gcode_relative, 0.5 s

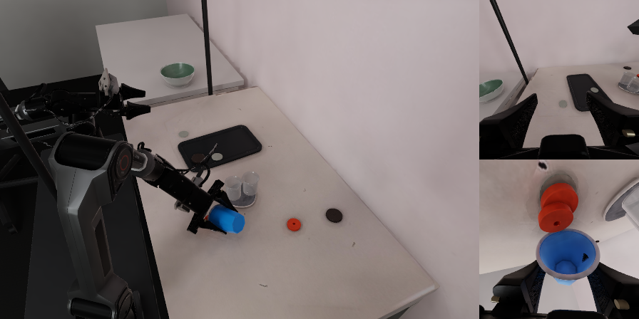R 293 -167 59, 62 -44 -65, 74 60 31, 58. L 184 294 165, 97 0 -26, 0 -100 0, 94. Camera 142 -600 702, 29 67 -69, 92 -39 0

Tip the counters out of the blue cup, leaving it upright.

T1 G91 G1 X-0.5 Y-0.5 Z0.2 A-0.2 B0.1 C0.2 S40.2
